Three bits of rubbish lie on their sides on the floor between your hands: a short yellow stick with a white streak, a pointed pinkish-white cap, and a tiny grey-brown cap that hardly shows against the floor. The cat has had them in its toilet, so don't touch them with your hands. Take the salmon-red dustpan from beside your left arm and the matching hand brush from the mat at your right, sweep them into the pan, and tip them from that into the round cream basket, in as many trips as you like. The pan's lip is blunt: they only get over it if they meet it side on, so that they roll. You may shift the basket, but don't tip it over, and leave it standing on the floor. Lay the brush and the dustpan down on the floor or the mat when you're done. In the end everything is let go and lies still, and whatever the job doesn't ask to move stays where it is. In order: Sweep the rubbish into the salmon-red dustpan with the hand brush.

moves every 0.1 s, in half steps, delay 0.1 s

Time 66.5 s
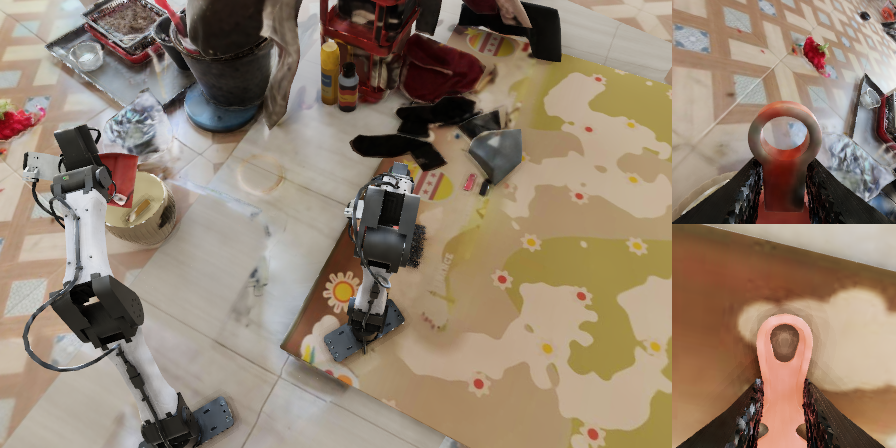C561 R534756386482598504525500597028 L352689393423550541518455588030

L540416524492516556490
L540418521492512556490
L530418515495508546490
L522418511499506538490
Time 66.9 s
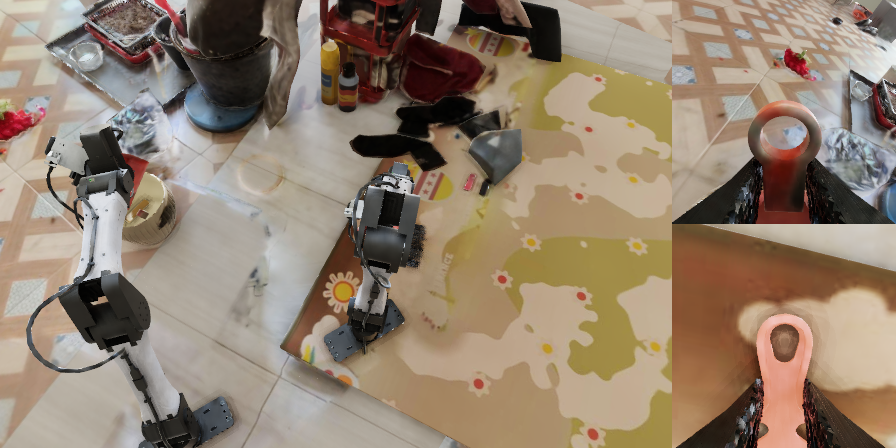C561 R534756386482598504525500597028 L358687398418536545535469589030

L513426500503502527490
L505440494506500518490
L505446491505500512490
L508446491508500509490
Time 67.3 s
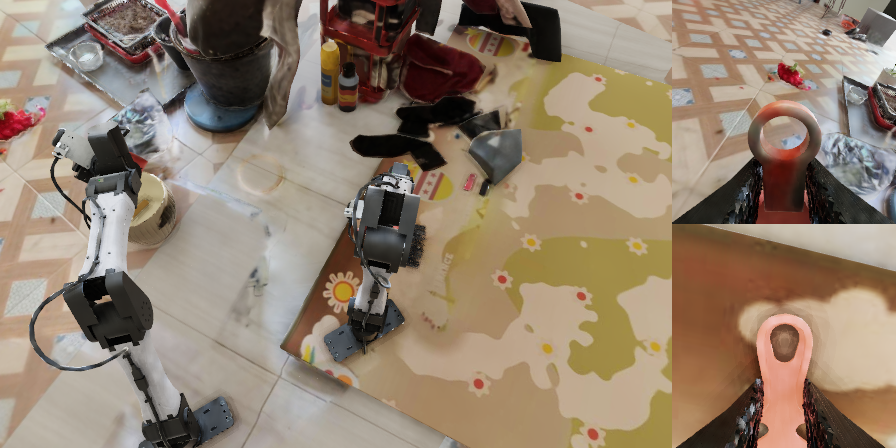C561 R534756386482598504525500597028 L359685400416531545538474589030

L508446491508500509490
L508448491509500508490
L509452492508500507490
L508468497505500504490
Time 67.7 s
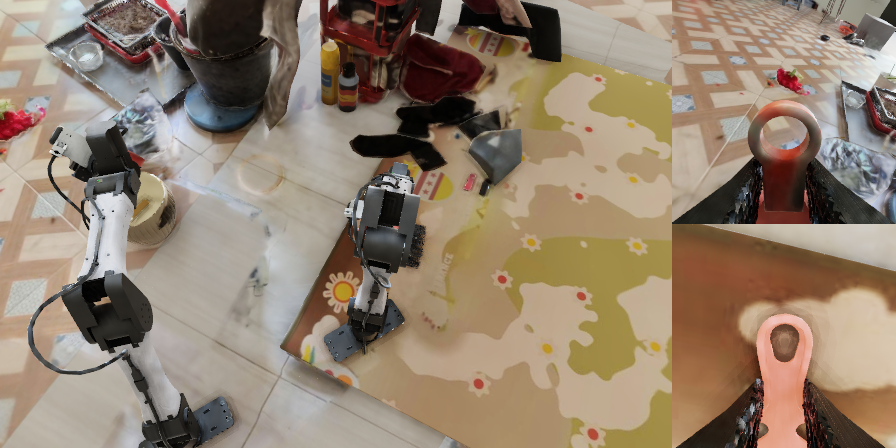C561 R534756386482598504525500597028 L359681399416528546539473588030

L506490500
L502504504
L499506504
L499506504
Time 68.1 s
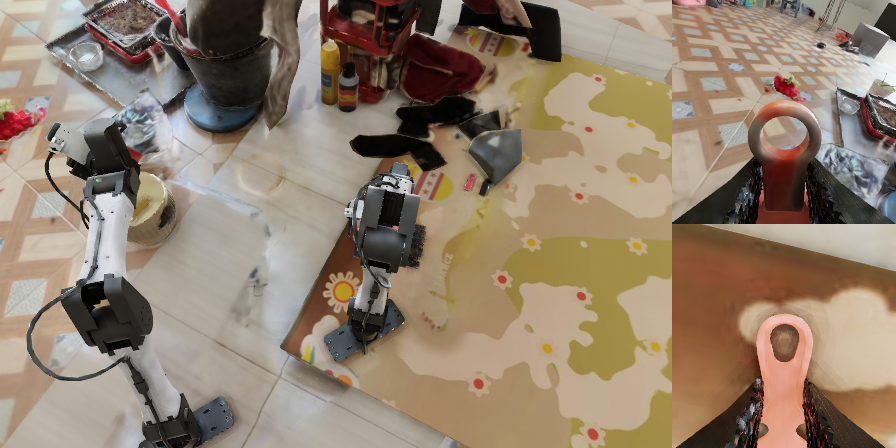C561 R534756386482598504525500597028 L360677398415525546539472588030

L500506503
L497506503
L499506504
L500506503
L499510502
L499516502
L499516502
